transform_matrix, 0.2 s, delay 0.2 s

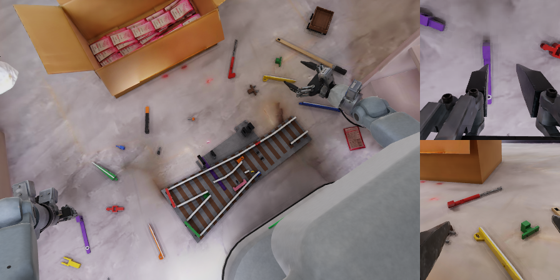R 414 -323 101, 92 28 -27, 29 -96 -1, 101. L 392 558 111, 1 -3 -100, -25 -97 3, 28. Camera 151 199 1089, 21 -14 -97, -55 -84 0
right matrix: 0.267 0.288 0.920 0.414 0.068 -0.958 0.280 -0.323 0.961 -0.012 -0.275 0.101; gripper: 0.101
left matrix: 0.968 -0.252 0.009 0.392 -0.251 -0.967 -0.030 0.558 0.016 0.027 -1.000 0.111; gripper: 0.028

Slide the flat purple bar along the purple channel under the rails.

left matrix: 0.970 -0.243 0.000 0.393 -0.243 -0.970 -0.004 0.576 0.001 0.004 -1.000 0.087
